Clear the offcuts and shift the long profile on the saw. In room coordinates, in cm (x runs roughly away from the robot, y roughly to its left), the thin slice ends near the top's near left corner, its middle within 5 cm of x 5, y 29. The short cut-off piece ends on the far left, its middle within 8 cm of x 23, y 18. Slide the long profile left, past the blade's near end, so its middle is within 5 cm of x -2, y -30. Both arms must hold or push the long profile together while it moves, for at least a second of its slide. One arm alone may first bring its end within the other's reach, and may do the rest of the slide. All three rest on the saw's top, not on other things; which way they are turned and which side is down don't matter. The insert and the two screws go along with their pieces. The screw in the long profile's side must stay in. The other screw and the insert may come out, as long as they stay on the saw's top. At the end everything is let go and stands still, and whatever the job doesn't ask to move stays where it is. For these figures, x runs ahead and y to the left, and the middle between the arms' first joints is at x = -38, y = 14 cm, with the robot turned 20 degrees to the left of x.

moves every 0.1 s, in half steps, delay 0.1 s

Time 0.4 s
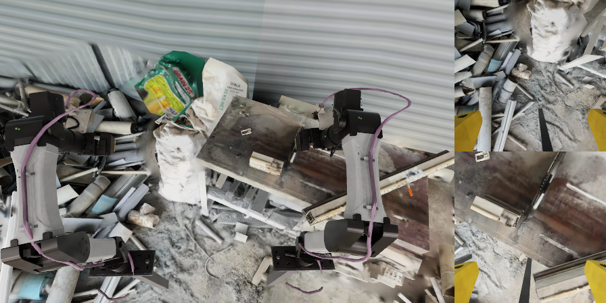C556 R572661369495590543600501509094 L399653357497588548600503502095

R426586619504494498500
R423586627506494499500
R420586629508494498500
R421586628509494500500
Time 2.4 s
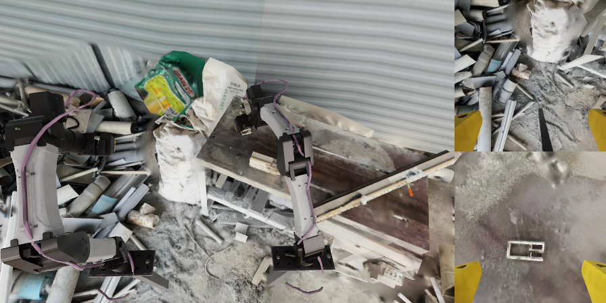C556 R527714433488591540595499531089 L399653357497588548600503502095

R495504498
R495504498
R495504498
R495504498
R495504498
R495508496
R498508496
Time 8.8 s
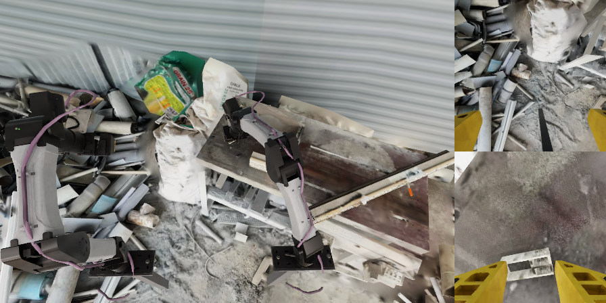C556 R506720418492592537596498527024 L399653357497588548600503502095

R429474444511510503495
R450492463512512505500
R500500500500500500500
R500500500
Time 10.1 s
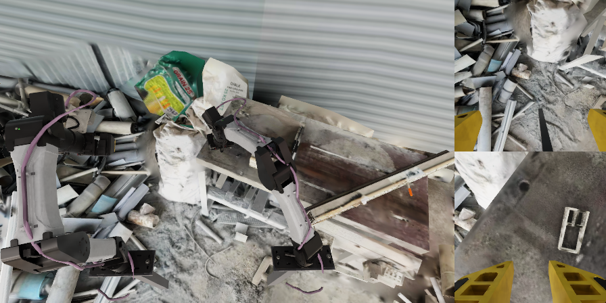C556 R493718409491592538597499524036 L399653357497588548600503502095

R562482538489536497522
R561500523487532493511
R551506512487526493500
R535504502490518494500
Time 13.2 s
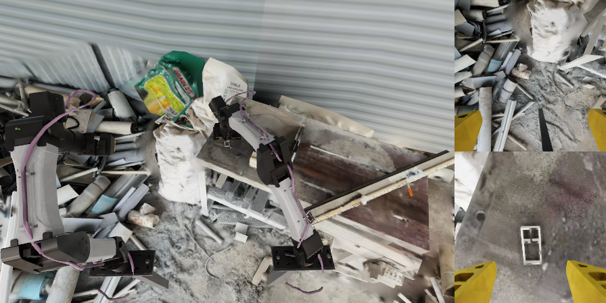C556 R502716416501594533600498503062 L399653357497588548600503502095

R499504507503498501500
R498504510
R497504513504496503500
R499506512504496503500
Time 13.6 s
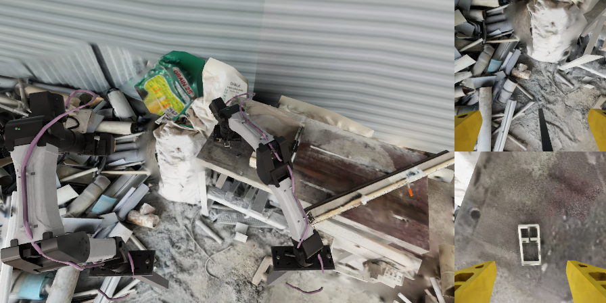C556 R502718415501595532600497503062 L399653357497588548600503502095

R501512511
R500516509503494501500
R498514510504494503500
R497514511504492503500
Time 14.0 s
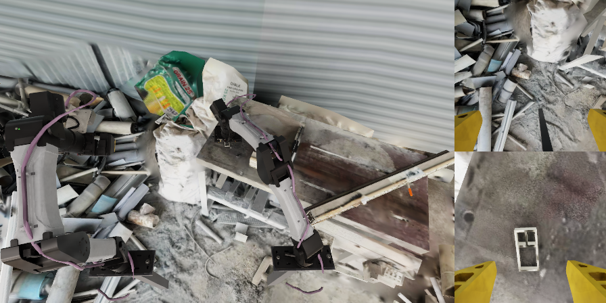C556 R503720416502595532600497503062 L399653357497588548600503502095

R495512512504492503500
R495510512504492503500
R495512512504492503500
R496518509502492504500
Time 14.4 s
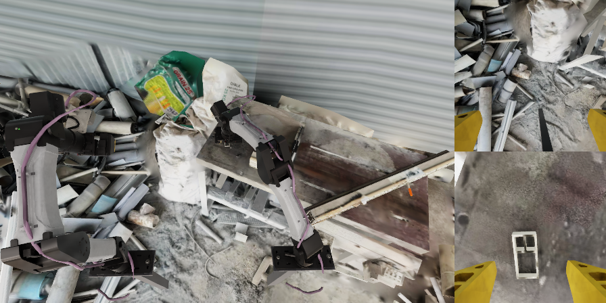C556 R503722417501594533600497504062 L399653357497588548600503502095

R496520509501492502500
R496520509502492504500
R493516508502494504500
R493522504499494503500
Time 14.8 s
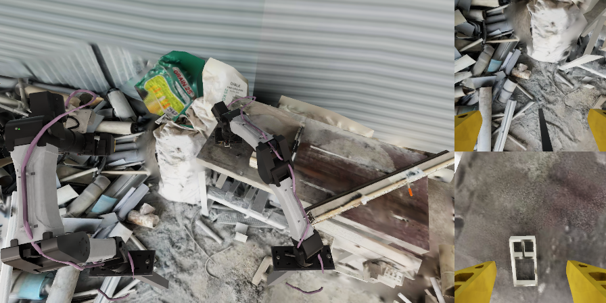C556 R504724417501594534600497505062 L399653357497588548600503502095

R491520505499494503500
R493526504499494503500
R493532504499494503500
R494538501498494501500
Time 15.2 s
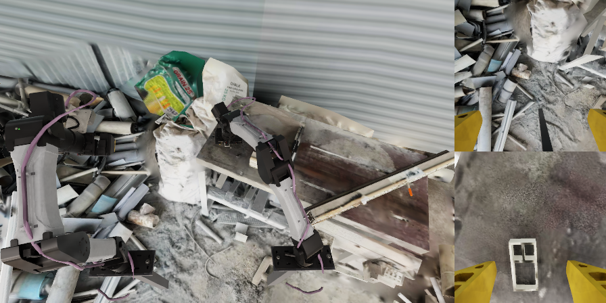C556 R503725418501594534600498505062 L399653357497588548600503502095

R494536501498494501500
R496540500498494501500
R500500500500500500500
R500500500
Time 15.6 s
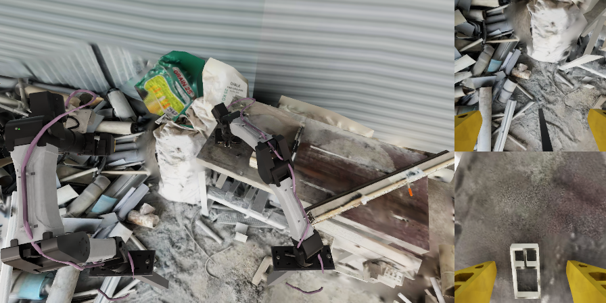C556 R503726419500593536600499505062 L399653357497588548600503502095

hold
hold
hold
hold
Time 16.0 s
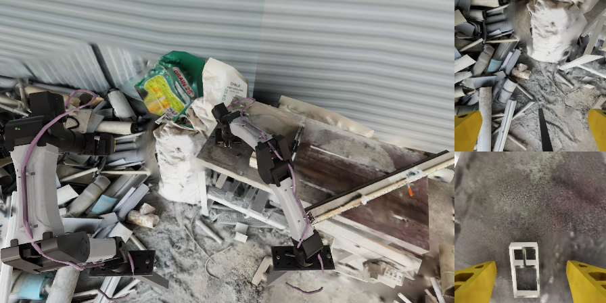C556 R503726418500593536600498505062 L399653357497588548600503502094

R497502504
R497504504
R499508503
R500510500
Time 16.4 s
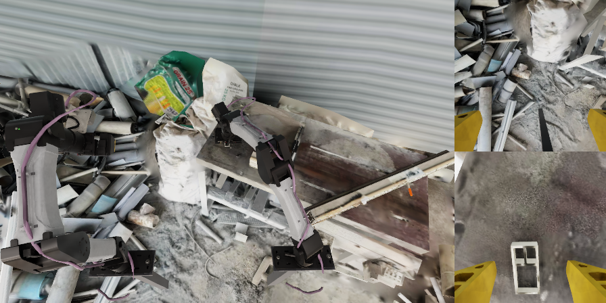C556 R503725418500593536600498505062 L399653357497588548600503502094

R500510500
R500510500
R500510500
R498510501500500500460
R500510500500500500460
R500510500500500500460
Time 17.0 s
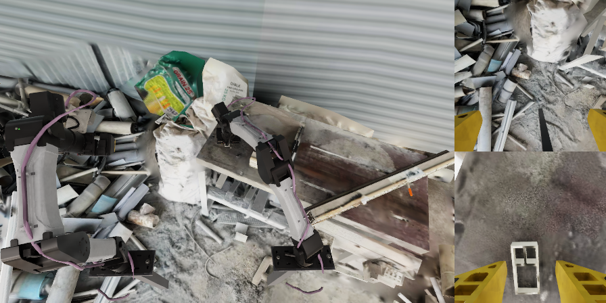C556 R503725418500593536600498505033 L399653357497588548600503502094

R500510500500500500477
R498510501500500500479
R498510501500500500479
R500510500500500500479
R500510500
R500510500
R500510500
R500510500
R500510500
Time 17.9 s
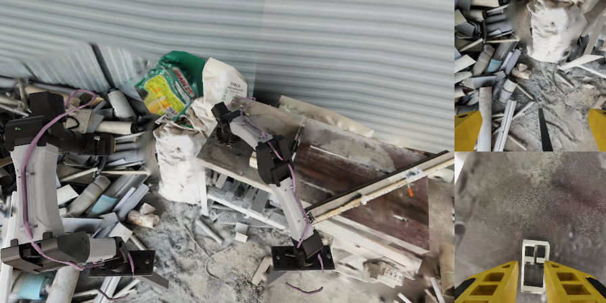C556 R503725419500593536600499505022 L399653357497588548600503502094

R501510497
R501510497
R501510497
R501510497
R501510497
R501510497
R501510497
R501510497
R501510497
R501510497
R501510497
R501510497
R501508497
R492508488
R485508479500498500490
R474508466500496500490
R463508454
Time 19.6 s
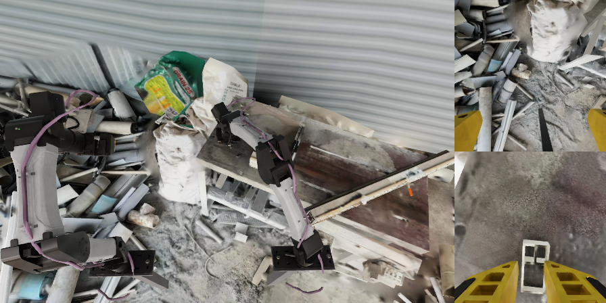C556 R503725419500592538600498504022 L399653357497588548600503502094

R449508439494492501490
R438510426489490501490
R434510419487488502490
R437508420486488503490
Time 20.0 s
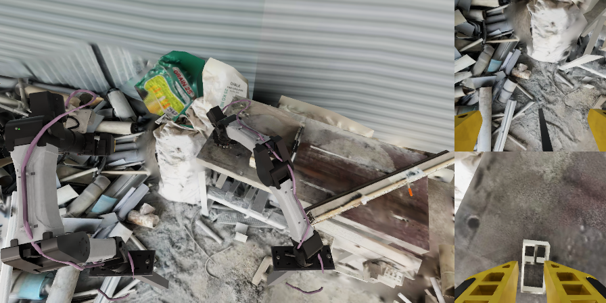C556 R499724416502590543600496504022 L399653357497588548600503502094

R451508426486490503490
R460508435484492504490
R474508444484494504490
R480508452484494504490
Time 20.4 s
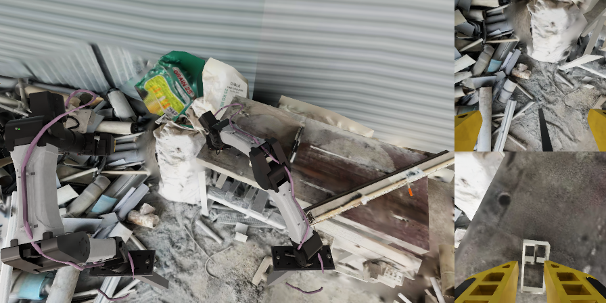C556 R493724411500590543600496506022 L399653357497588548600503502094

R484508455483494502490
R484508455483492502490
R484508455485492501490
R484508455485492501490
R484508455485492501490
R484508455485492501490
R491506478485492501490
R498502501485492501490
R497502499485492501538
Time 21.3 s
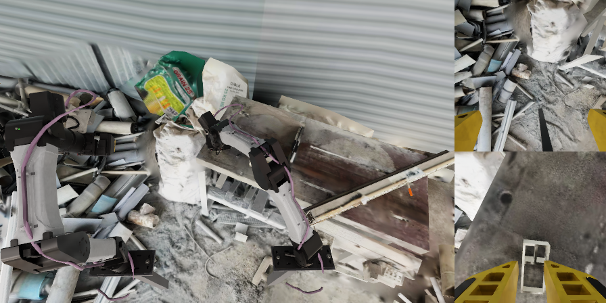C556 R492725411500591542600497506022 L399653357497588548600503502094

R496502497487492502538
R502502490489494501529
R499492494494494501500
R498492492494494501500
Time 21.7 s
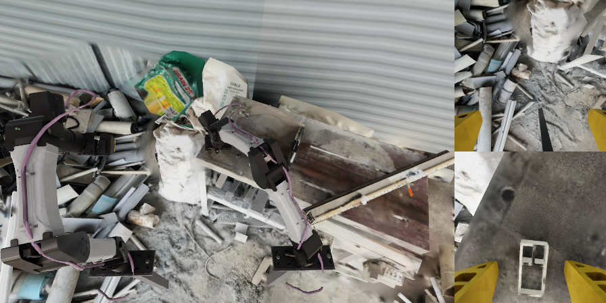C556 R492726411499592538600498507059 L399653357497588548600503502094

R499492494494494501500
R497492495494494501500
R496492493496494500500
R497492495496494500500
R497492495496494500500
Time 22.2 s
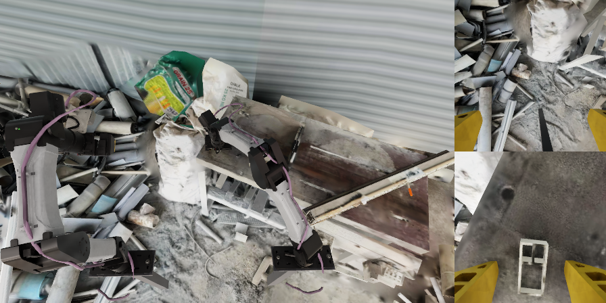C556 R492726411499593538600498508059 L399653357497588548600503502094

R497492495496494500500
R497492495496494500500
R497492495496494500500
R497492495496494500500
R496492497
R496492500
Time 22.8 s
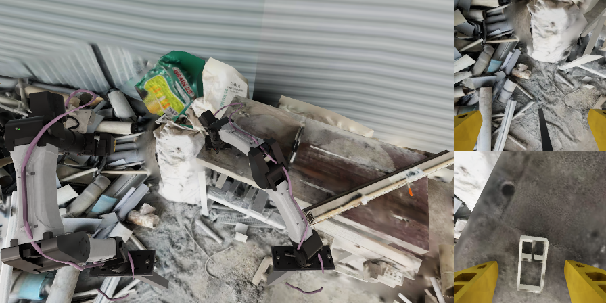C556 R492726410499593536600497509059 L399653357497588548600503502094

R496494502
R497494504
R498494505
R498494505
R496494506
R498494505
R498494505
R498494505
R497494504
R496494505
R497494504
R497494504
R497494504
R496494505
R497494504
R497494504
R497470504
R497446504
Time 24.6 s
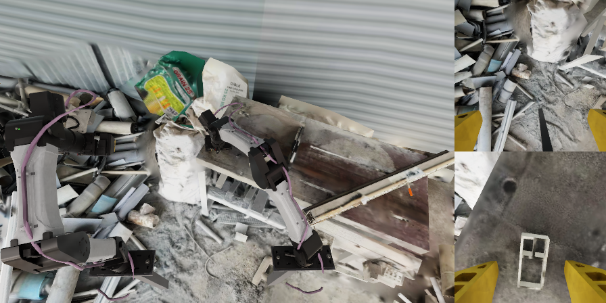C556 R492726409499594535599497511059 L399653357497588548600503502094

R497402504
R499372503
R529358485501486502500
R559364466498474496500
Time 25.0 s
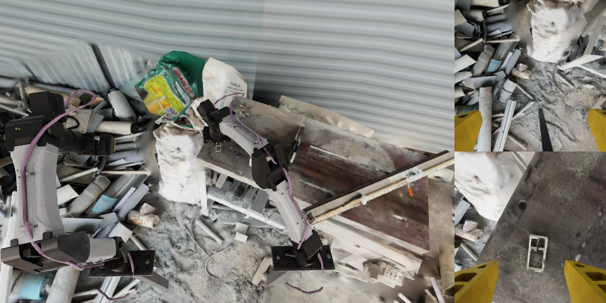C556 R490710412495592539599500511059 L399653357497588548600503502094

R611408436494448492509
R637418430501430497509
R647436427508414507510
R632448446519404515506
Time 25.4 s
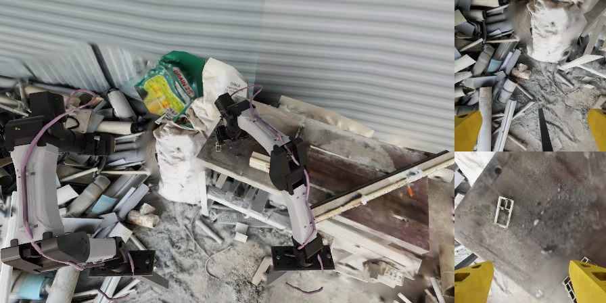C556 R510702401493596528595497532068 L399653357497588548600503502094

R615466453523396518509
R609482449520392517506
R593486448519398515505
R581484447519404515500
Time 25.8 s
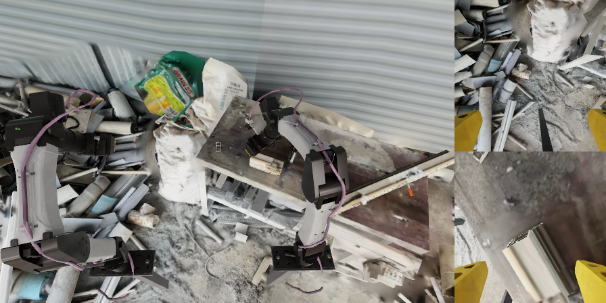C556 R536700392477595523574502567078 L399653357497588548600503502094

R552480453516420514500
R533480454513434512500
R506478463509454509500
R491480469506470508500
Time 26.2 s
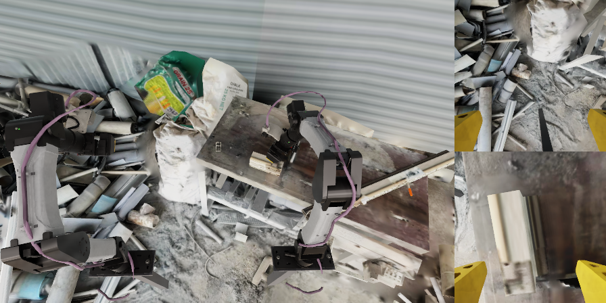C556 R548701389467593518548500588079 L399653357497588548600503502094

R485478474505482509500
R486478478504490507500
R488480481502494508500
R488480481502496508500
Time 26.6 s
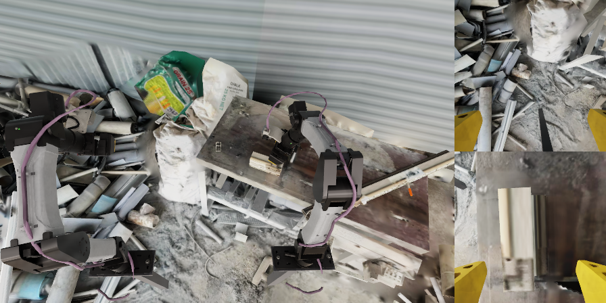C556 R548701387464592516539499592079 L399653357497588548600503502094

R489480483502498508500
R491480482501498506500
R491480482501498506500
R491480482501498506500
R492480484503500505500
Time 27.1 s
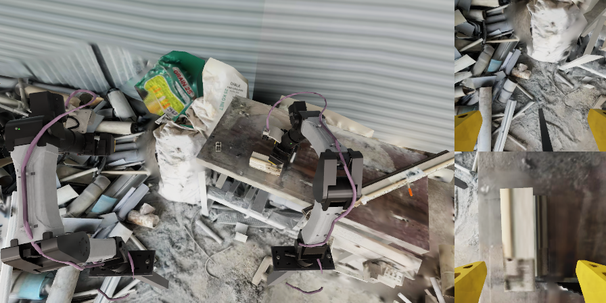C556 R548701387464592515538500592079 L399653357497588548600503502094

R490480485503500505500
R490480485503500505500
R490480485503500505500
R490480485503500505500
R490480485503500505500
R492482488503500505500
R494488492
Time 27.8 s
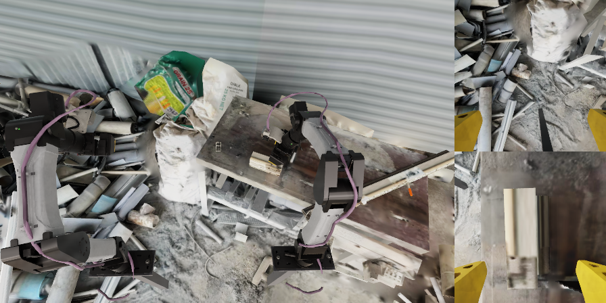C556 R548699386463592517538499592079 L399653357497588548600503502094

R495498494
R497502495
R497502495
R498502496
R497502495
R497502495
R497502495
R494518496
R491534496
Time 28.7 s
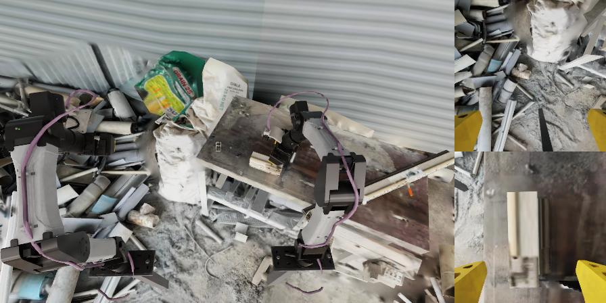C556 R547698385462591517538498592079 L399653357497588548600503502094

R487556497
R484566504
R479572511
R477578516
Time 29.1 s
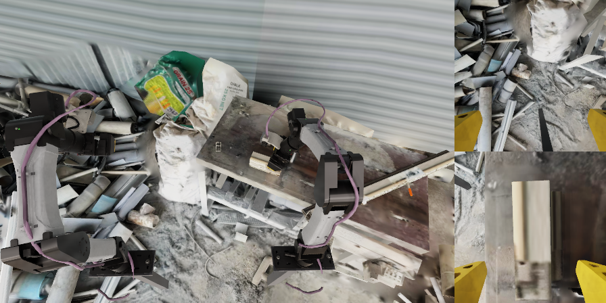C556 R546706383462591515538501592079 L399653357497588548600503502094

R480576517
R482574518
R486560516
R488548515
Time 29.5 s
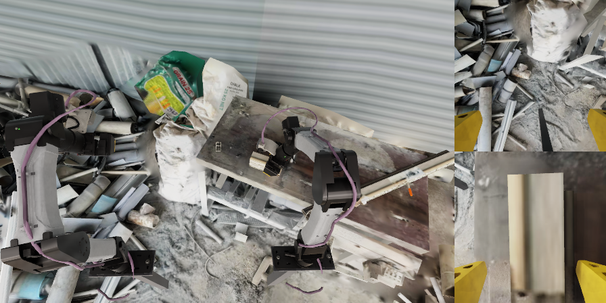C556 R544716383462591516538500593079 L399653357497588548600503502094

R492534511500502500460
R496528509498502501460
R496524505497502499460
R496524502496500500460
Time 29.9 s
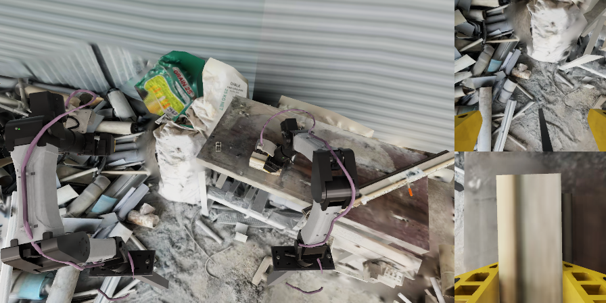C556 R543718384461590518538498592041 L399653357497588548600503502094

R496524502496500500460
R496524502496500500460
R496524502
R496524502
R496524502
R496522502
R496522502
R496522502
R496522502
R496522502
R499490503
R499458503
R495428516496504500490
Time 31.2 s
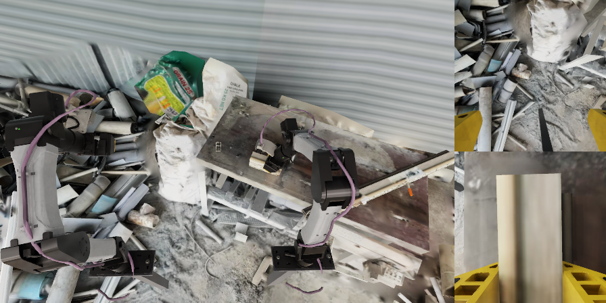C556 R543718384461591517538499592041 L399653357497588548600503502094

R492398533500508500490
R478410581504520500490
R468438613502530499490
R462474632497538499490
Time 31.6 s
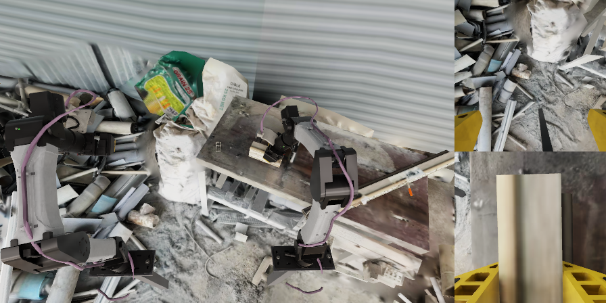C556 R541706392461590519543499590041 L399653357497588548600503502094

R463492638496544497490
R469490633498546496490
R471480632501544497490
R477490613504538498490
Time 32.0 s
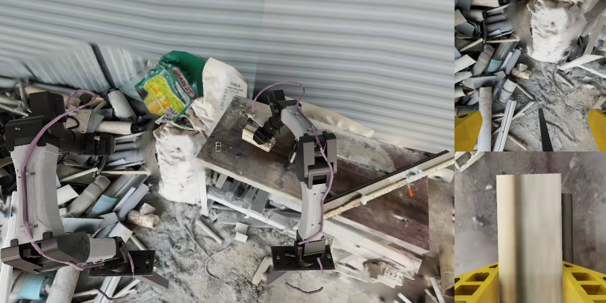C556 R535708414466591523558502581041 L399653357497588548600503502094

R481508595504534498490
R490534559501524497490
R494546541501518497490
R497540529505510497490
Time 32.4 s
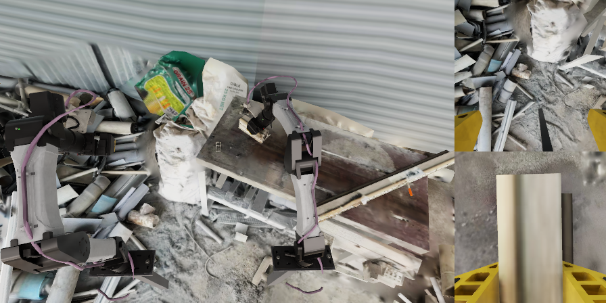C556 R531714427470592526569503572041 L399653357497588548600503502094

R496528531511506499490
R495524530511504499490
R497526524508504498490
R499524516505504497490
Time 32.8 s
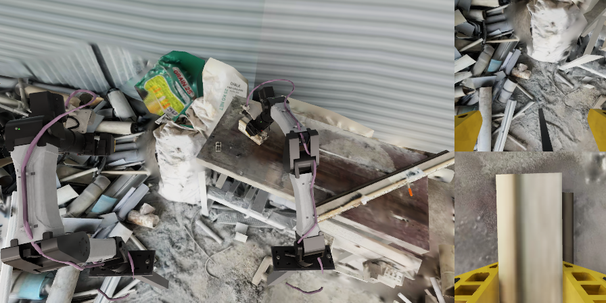C556 R531718429470591528571502571041 L399653357497588548600503502094

R498524514
R500522513
R499524512
R499522512
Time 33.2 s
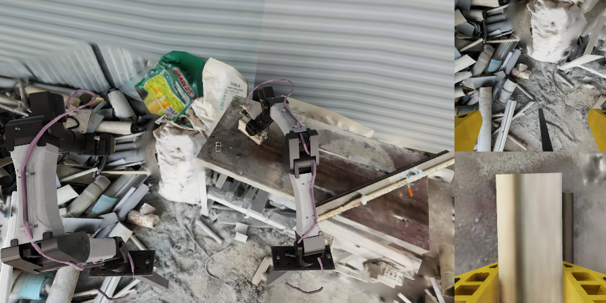C556 R531718430470591529571501570041 L399653357497588548600503502094

R499522512
R499522512
R499522512
R499518507
R499514503
R499514503503500496538
R499514503501500497538
R499514503501500497532
R500510504
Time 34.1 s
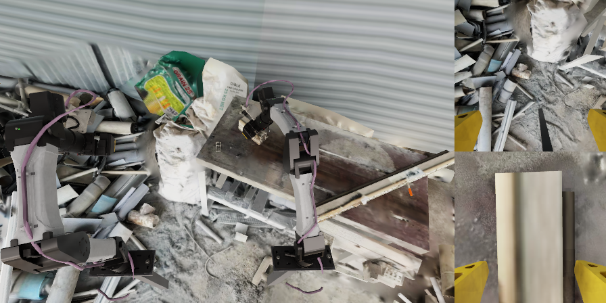C556 R531718430471591529572500570077 L399653357497588548600503502094

R499510503
R499510503
R499510503
R505486497 L526506498502508499500
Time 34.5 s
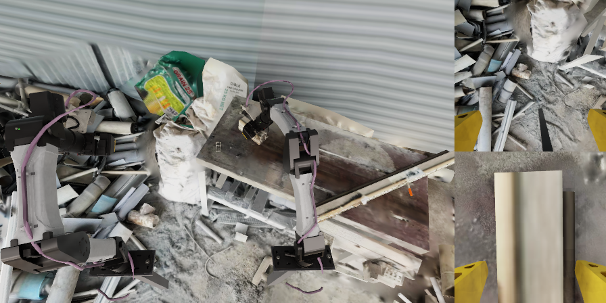C556 R531718430471591529572500570078 L399653357497588548600503502094

R512462489 L553514498502516499500
R527420477 L594524495504528500500
R541378466502502499500 L621522495511536499500
R574348451505516497500 L640524493514540497500
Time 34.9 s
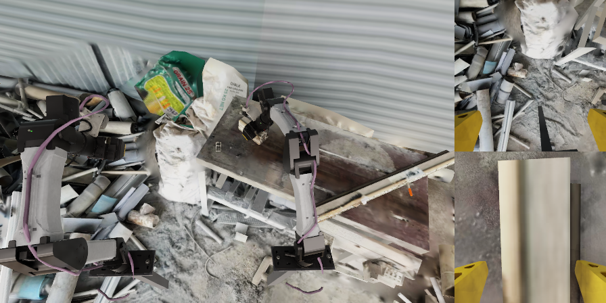C556 R531718427471592526572503570078 L409657356502588547599503489094

R607334441510528497500 L648524496515542495500
R642374430506548495500 L654528502517542494500
R661424424501564493500 L656530506516540492500
R668472425495574491500 L658528509516540492500
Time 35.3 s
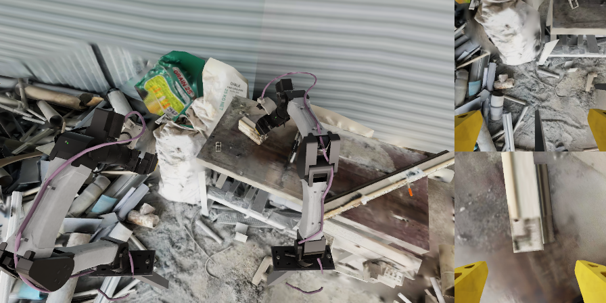C556 R547698417475592531581502559078 L435664353518587546592502460094

R670492433495578491500 L660524510517540489500
R669488440499580489500 L664530513514542488500
R670476442502580490500 L667534511513542486500
R671470440503580489500 L669532510512544485495
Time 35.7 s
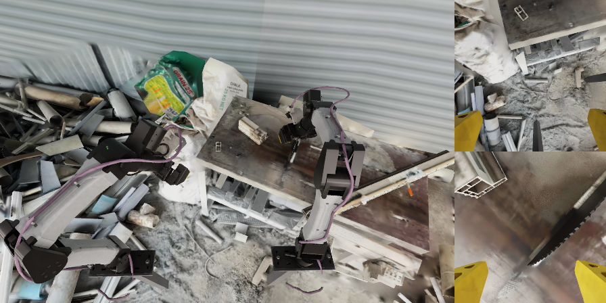C556 R572700403489595529597504524078 L461670352532585543577502437094

R671470435503580489500 L674530507512546485495
R669476432500580491500 L678528506511550483495
R668480428497578490500 L682524501511554483500
R667482426496578493500 L687512501511556478500
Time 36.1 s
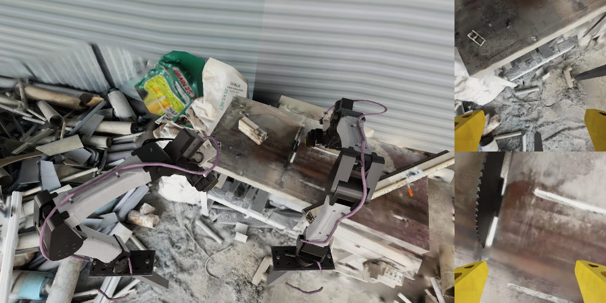C556 R599699392502596529599503483078 L486680352543584534560502420088

R664484416495578494500 L691504499512558476500
R661486415493578495500 L691506497511560477500
R662486417491576496500 L689510491509562478500
R665488423492576497500 L687516488507562478500
